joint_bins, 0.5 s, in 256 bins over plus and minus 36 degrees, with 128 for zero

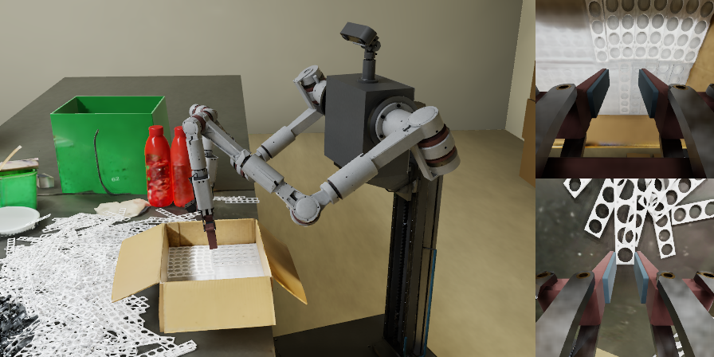R joints 148 -95 -106 -83 14 132 10, 511 -154 46, 13 3 -99, 25 -97 1, 20. L joints -149 -90 126 -76 -42 130 -34, 580 249 128, -13 2 -99, -21 -98 0, 34. Camera 941 1678 839, -32 -88 -34, -94 34 0

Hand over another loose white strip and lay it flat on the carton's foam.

128 128 128 128 128 128 128 58 122 104 147 118 138 120 63 113
